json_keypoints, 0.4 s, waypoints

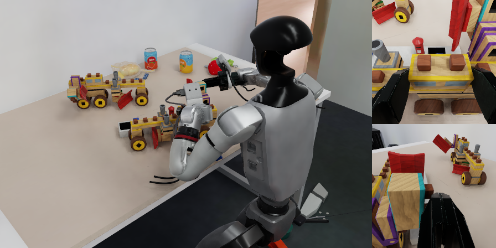R 375 -74 145, 60 79 -14, 80 -60 0, 0. L 306 42 116, 82 -39 -43, -42 -91 1, 63. Camera -525 738 754, 65 -54 -54, -64 -77 -1
{"right": {"points": [303.5, -168.7, 162.1, 367.2, -68.0, 144.8, 383.2, -80.0, 144.9]}, "left": {"points": [207.6, 88.6, 167.8, 288.2, 4.6, 116.9, 323.2, 80.0, 115.8]}}

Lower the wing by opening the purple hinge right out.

{"right": {"points": [301.9, -168.1, 168.6, 365.4, -67.0, 152.5, 381.4, -79.1, 152.5]}, "left": {"points": [207.7, 88.7, 167.8, 290.9, 10.7, 116.8, 320.3, 73.8, 115.9]}}
